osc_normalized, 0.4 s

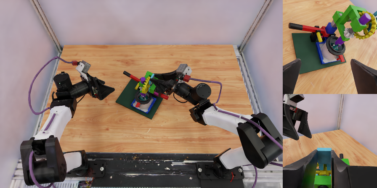R 310 -13 289, 44 85 29, 88 -48 6, 23. L 323 197 213, 61 -78 -17, -67 -62 41, 87. Camera -172 22 954, 52 2 -86, 1 -100 -2

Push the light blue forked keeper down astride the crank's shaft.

[0.001, 0.001, 0.002, -0.005, 0.001, 0.000, 0.77, 0.000, 0.000, 0.000, 0.000, 0.000, 0.000, -1.00]
